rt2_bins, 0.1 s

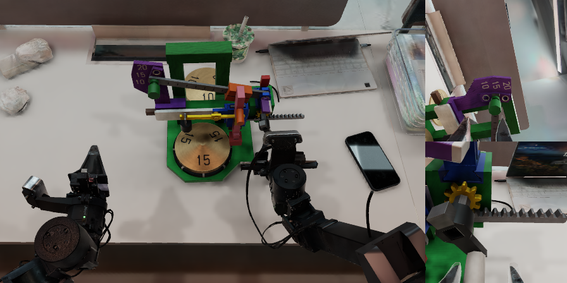R 434 -112 123, 96 13 -26, 14 -99 0, 35. L 278 230 285, 99 16 -3, 6 -19 98, 19. Camera 17 -5 862, 48 4 -88, 11 -99 1

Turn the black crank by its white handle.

0 127 128 128 128 128 127 150 128 128 128 128 128 128 203
